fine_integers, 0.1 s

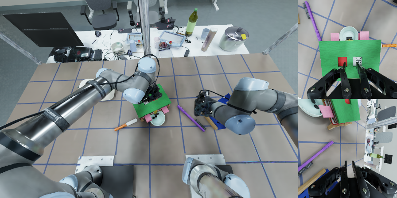R 449 -326 210, 67 3 -74, 74 3 67, 21. L 485 -15 177, 0 0 -100, -41 91 0, 40. Camera 181 -34 810, 42 3 -91, -2 -100 -5
44870,-32609,21009,17610,18367,7101,2137,48493,-1462,17687,6601,-30705,16,3972

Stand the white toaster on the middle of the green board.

44887,-32619,21015,17610,18368,7102,2149,48595,-1470,18518,6614,-30736,54,3956
